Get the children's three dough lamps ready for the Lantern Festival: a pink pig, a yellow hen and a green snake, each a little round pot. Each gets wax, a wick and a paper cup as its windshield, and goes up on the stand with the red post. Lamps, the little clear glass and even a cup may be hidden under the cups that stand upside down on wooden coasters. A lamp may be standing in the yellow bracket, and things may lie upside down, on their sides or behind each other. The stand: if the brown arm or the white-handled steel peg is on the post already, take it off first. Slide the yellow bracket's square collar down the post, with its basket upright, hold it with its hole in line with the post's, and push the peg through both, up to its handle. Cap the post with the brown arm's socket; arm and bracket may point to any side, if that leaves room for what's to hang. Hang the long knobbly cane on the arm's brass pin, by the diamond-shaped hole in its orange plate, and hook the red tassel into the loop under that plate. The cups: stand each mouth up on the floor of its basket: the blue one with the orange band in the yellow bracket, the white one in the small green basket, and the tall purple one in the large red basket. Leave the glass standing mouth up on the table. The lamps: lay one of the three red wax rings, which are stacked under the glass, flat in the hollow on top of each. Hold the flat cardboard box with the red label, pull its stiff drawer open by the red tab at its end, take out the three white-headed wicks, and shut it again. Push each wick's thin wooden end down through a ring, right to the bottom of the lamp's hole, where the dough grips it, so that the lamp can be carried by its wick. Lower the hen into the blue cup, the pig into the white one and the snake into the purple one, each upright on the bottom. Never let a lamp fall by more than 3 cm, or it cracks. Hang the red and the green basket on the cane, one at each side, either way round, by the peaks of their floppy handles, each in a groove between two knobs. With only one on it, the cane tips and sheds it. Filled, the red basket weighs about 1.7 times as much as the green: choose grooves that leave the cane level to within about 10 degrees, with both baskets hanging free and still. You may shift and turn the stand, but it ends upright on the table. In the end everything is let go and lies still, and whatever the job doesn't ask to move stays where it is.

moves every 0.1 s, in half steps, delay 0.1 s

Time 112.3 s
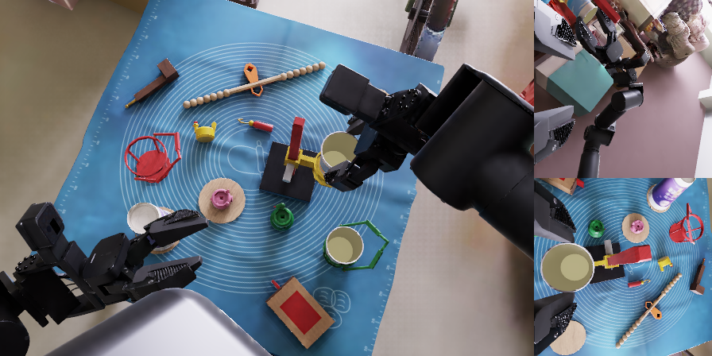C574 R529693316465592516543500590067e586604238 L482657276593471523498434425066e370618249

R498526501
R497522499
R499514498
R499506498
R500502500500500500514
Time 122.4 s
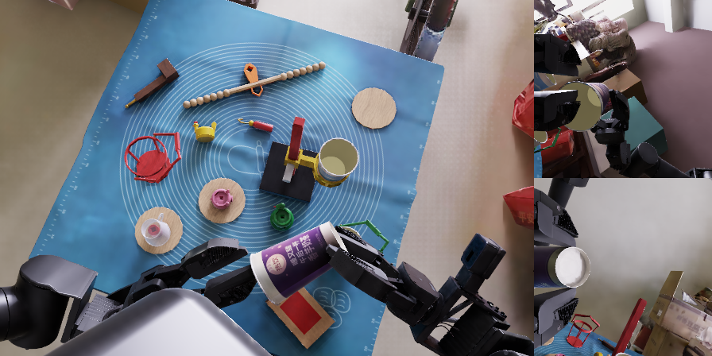C574 R519668278417479552509587548057e587632176 L495672271590474535544554428021e380632243

L511494503
L504496500
L502498499499502503480
L502498499499502503480
L500500500500500500487
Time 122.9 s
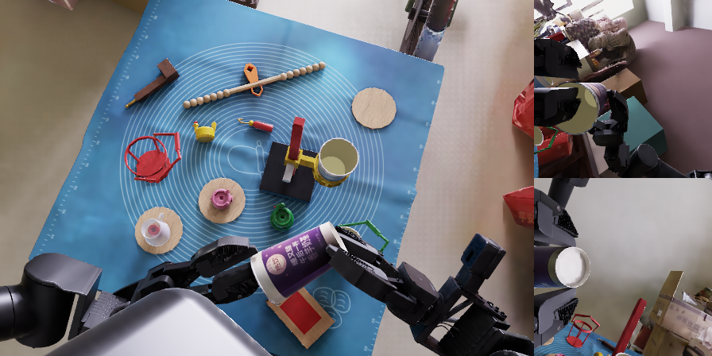C574 R519668278417479552509587548057e587632176 L497671271590474535543554428008e381633243

hold
hold
hold
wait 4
R501500502500500500514
R501500502500500500514
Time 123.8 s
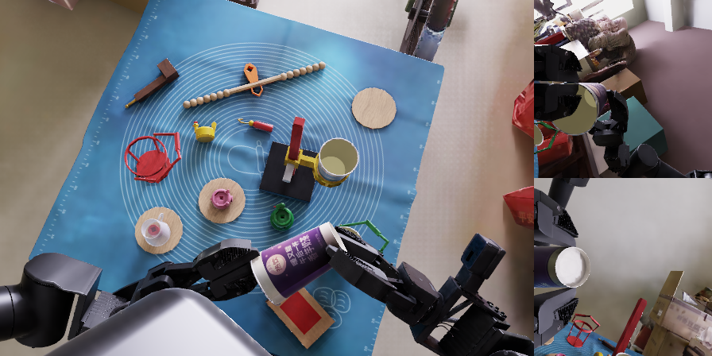C574 R519668278417479552509587548057e587632176 L497671271590474535543554428003e381633243

R500500500500500500512
R502500499500500500507
hold
hold
hold
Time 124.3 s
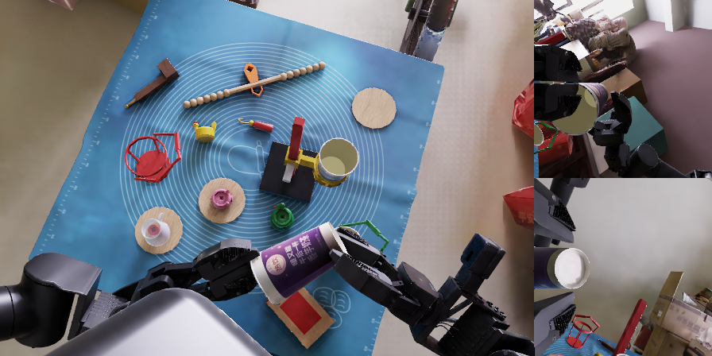C574 R519667278417479552508587548070e587632176 L497671271590474535543554428003e380632244

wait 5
R528508484 L482502500499500503498
R555514467 L465506498498500505498
R560520465 L454500524492500520498
R548516471 L450490548485502532498
R523510484 L439478569482502543498
R507506496 L433476575478504549498
